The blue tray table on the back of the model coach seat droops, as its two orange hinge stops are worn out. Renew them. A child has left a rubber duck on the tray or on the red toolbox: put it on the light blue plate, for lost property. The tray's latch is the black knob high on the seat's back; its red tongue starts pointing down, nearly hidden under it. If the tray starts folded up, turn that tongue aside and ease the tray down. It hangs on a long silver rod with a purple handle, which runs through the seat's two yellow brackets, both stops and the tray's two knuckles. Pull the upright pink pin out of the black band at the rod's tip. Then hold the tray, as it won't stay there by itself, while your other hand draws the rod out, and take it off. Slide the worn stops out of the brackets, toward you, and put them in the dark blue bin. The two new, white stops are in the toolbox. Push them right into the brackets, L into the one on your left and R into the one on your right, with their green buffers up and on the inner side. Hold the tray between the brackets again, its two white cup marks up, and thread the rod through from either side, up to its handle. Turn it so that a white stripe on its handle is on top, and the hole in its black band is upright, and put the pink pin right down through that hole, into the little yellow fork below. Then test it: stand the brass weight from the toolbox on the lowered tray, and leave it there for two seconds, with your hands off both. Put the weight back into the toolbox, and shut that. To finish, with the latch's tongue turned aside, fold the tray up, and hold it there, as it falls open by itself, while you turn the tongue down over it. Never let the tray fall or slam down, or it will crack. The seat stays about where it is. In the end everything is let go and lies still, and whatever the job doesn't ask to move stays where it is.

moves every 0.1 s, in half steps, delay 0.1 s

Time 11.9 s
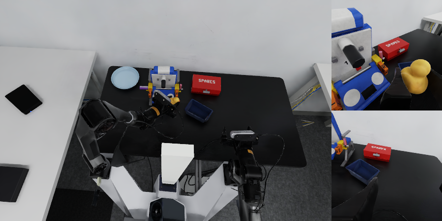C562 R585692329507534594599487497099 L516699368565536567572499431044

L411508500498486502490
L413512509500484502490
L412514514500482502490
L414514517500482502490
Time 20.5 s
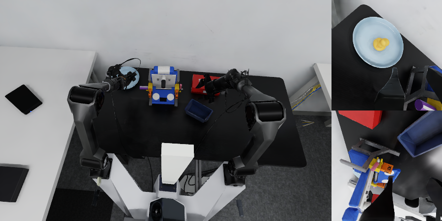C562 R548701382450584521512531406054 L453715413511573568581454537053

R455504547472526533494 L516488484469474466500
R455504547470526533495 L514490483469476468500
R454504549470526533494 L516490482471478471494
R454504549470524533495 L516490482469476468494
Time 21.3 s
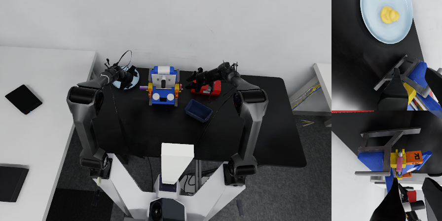C562 R535706398432571516480503402041 L460712409523585548549447569048

R487500505495502506500 L506502483470482477500
R496496504 L510502481465478472500
R496498500 L510500479463478470500
R496498500 L513500477461478470495
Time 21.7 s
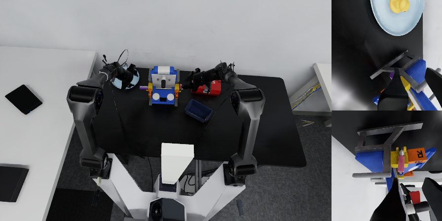C562 R532707399430570516478501402041 L462712407530587539535452580048

R496498500 L513498477461478470495
L513498477459480471500
L513498477459480471500
L515500475457482471500
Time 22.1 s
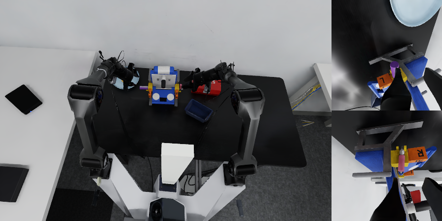C562 R532706399430569515478500402041 L465711406539588527518463591043

L515500475457484471500
L514506479466488478500
L512508483475492485500
L511510487483496490500
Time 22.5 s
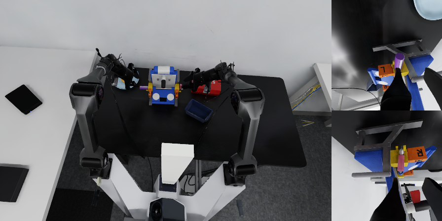C562 R532706399429569515478499402041 L468711404549586516507478597043

L511510489485496492500
L511512489487498493500
L511512489487498493500
L509508489489500495500
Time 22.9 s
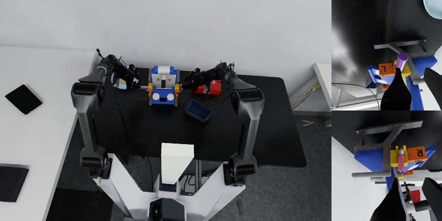C562 R532706399429569515478499402041 L470713403551585513504483598043

L505502490490500497500
L501498490492500497500
L501498490494500497500
L501500488494500497500
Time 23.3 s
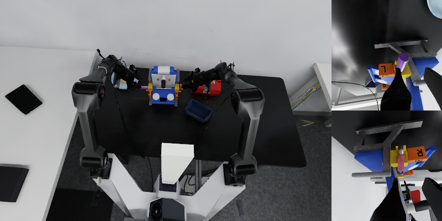C562 R532706399429569515478499402041 L470714404552584512503484599043

L501500488494500497500
L501500490494500499500
L501500492
L499500494
hold
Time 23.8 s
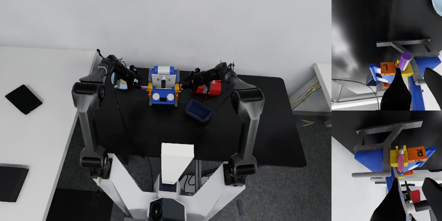C562 R532706399429569515478499402041 L471714402553584510502487599043

hold
hold
L506518501490502501493
L514534502478502502493
L518542502476502501495
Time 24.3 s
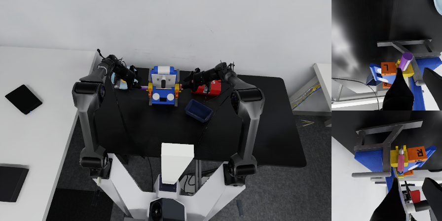C562 R532706399429569515478499402041 L471715402553584507502490599039

L522540498478502502500
R508518505500502498491 L522532498484502502500
R513538507501504494491 L520528500488502503500
R503548510501504494490 L514518502494500501500
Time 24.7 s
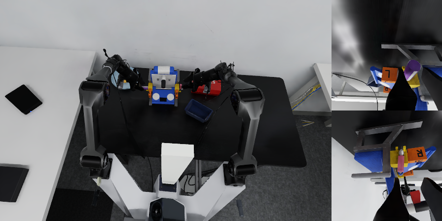C562 R532707399430569515478499402035 L474721402553585497503502600036

R493550513503504494493 L508510501
R483542510502502496495 L504504500
R479534510 L504502502
R483520506 L504502502500502500473
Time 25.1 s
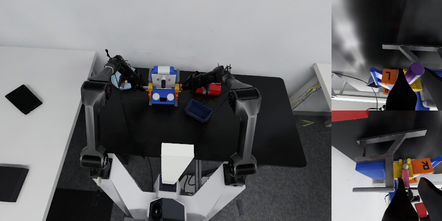C562 R531715401431571516476498403026 L475723402553585495503504600036

R493508507 L504502502500502500473
R499502506 L502502502500502500487
R499500506 L502502500500500500490
R501500506 L502500500500500500490
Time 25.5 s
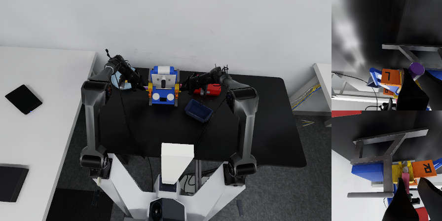C562 R529716400431571515476498403026 L475723402553585495503504600020

R501500506 L502500500500500500490
R501500506504500498481 L502500502506500501490
R500500504502500498481 L502500502512500499490
R500500502502500500492 L502500502512500499490
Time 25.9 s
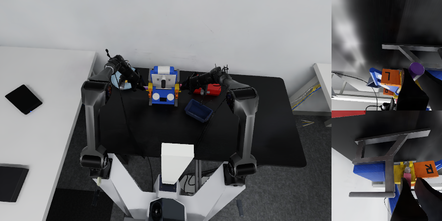C562 R529716401432571516476500403013 L475723402553585495503504600020

L502500500508502499490
hold
hold
R500500500500500500504
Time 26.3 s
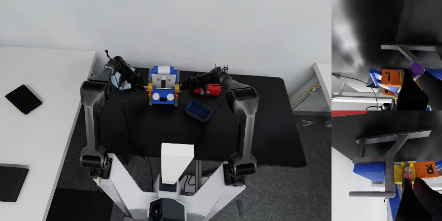C562 R529716401432571517477500403011 L475723402553585497502502600020

hold
hold
hold
R500484500
R502474498
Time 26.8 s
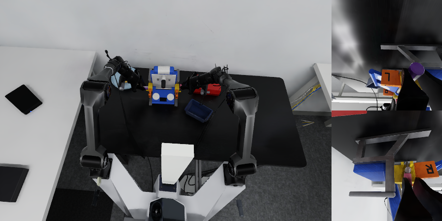C562 R529716401432571517477500403011 L475723402553585498503500600020

R502466498
R502468498
R500464498
R500466498
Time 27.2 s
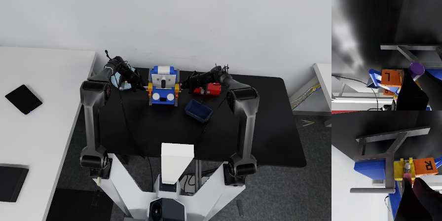C562 R529714401432571517476500403011 L475723402553585498503500600020

R500464496
R502464496
R502466496
R502466496
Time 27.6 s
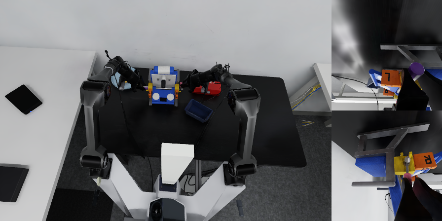C562 R529711401432571517476500403011 L475723402553585498503500600020

R503474494
R503482494
R503488492
R503488492
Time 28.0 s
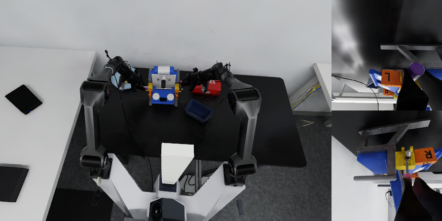C562 R529709402432571518476501403011 L475723402553585498503500600020

R503490492
R503490492
R503490494
R502494498
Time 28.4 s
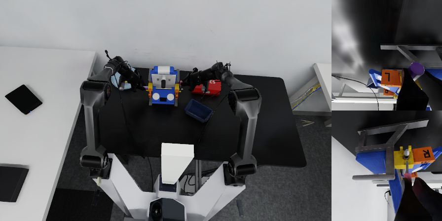C562 R529708401432571517477501403011 L475723402553585498503500600020

R502496500
hold
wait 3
R502506482509498489500
R502512464521494478500
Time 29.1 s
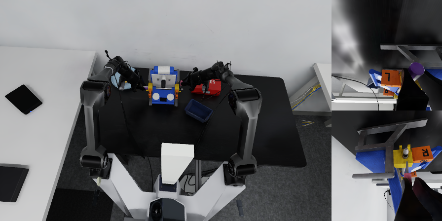C562 R530707401432571517477501403011 L475723402553585498503500600020

R503518452530488469500
R503524450534484465500
R505524452536482466500
R507522454536482466500
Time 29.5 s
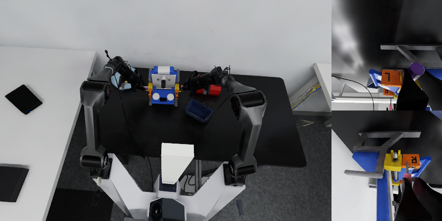C562 R531708393441578523484517403011 L475723402553585498503500600020

R507522458534480465500
R507520458534478465500
R508522461534476465500
R508522461532476465500
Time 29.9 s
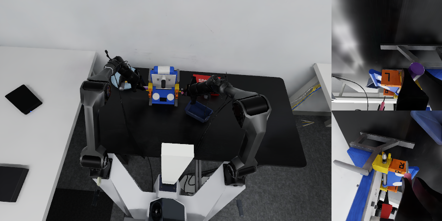C562 R531710385452582531499535406011 L475723402553585498503500600020

R508522463532476465500
R508522465532474465500
R510524467532472463500
R509524469530472463500
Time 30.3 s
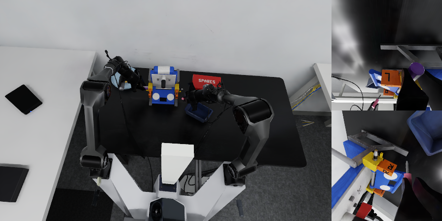C562 R532713379461584539518548414011 L475723402553585498503500600020

R509522469530472465500
R507522469530470465500
R507520469528470465500
R507518469528468465500
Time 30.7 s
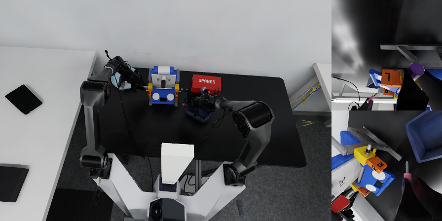C562 R533716373470584546540555426011 L475723402553585498503500600020

R508516467528468465500
R508514467528468465500
R507514469528470465500
R509516471526470467500
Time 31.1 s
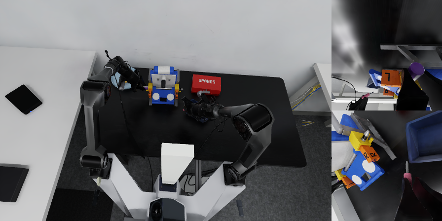C562 R534719367475582552561555444011 L475723402553585498503500600020

R511518473526468467500
R511520473524468464500
R509520473524466464500
R509524475524464462500
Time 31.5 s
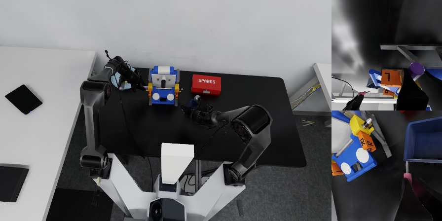C562 R535721362478579558578550462011 L475723402553585498503500600020

R511530475522466462500
R511534477522466462500
R510536479520466462500
R510536483520466462500
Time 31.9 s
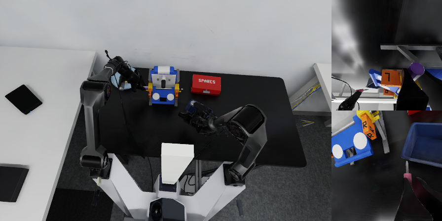C562 R535725359481575563591538482011 L475723402553585498503500600020

R510538485520464460500
R509542487520464460500
R509546491520466460500
R509548493518466460500
